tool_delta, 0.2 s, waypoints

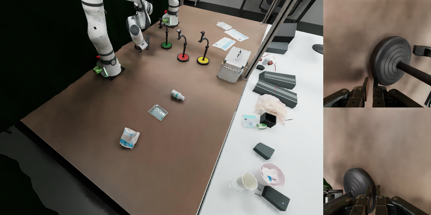R -192 741 1223, -1 79 61, -5 61 -79, 12. L -235 736 1360, -15 81 -57, 2 -57 -82, 11. Camera 765, 1 82 57, 100 -1 0

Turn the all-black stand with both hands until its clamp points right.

R476488480501490510499 L520498471497503507499
